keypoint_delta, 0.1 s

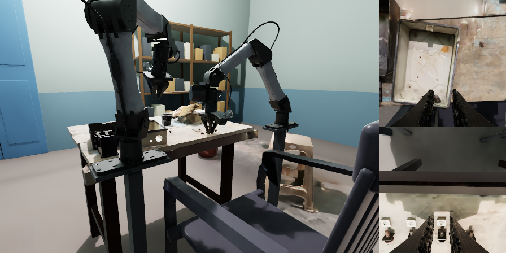R 96 231 890, -1 100 1, -80 0 -61, 19. L -137 60 795, -21 93 30, 84 1 54, 22. Camera 245, 0 23 97, 100 0 0

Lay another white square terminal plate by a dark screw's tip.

R500484500503499502496499497 L500500500496500498504500503
